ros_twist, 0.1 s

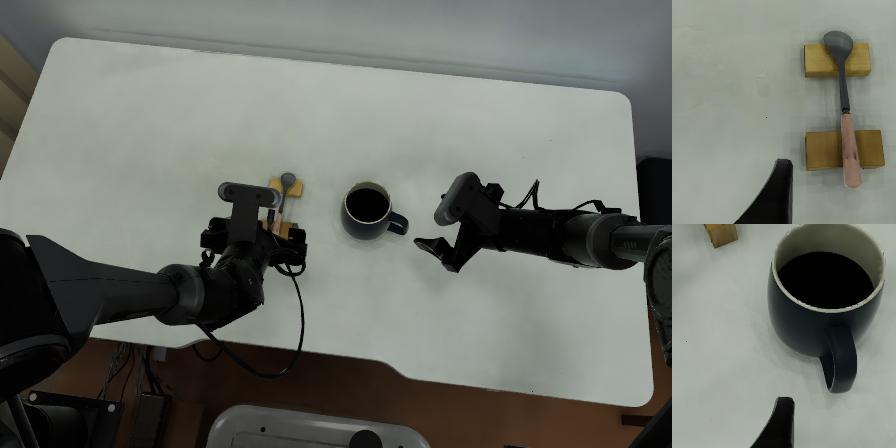R 353 -153 128, 29 62 -73, 90 -44 -1, 79. L 311 105 136, 64 1 -77, -2 -100 -3, 83. Camera 81 -30 848, 33 4 -94, 12 -99 0

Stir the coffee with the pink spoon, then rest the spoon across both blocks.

right_twist: {linear: {x: 0.000, y: 0.000, z: 0.000}, angular: {x: 0.00, y: 0.00, z: 0.00}}
right_gripper: {position: 0.080}
left_twist: {linear: {x: 0.000, y: 0.000, z: 0.000}, angular: {x: 0.00, y: 0.00, z: 0.00}}
left_gripper: {position: 0.085}
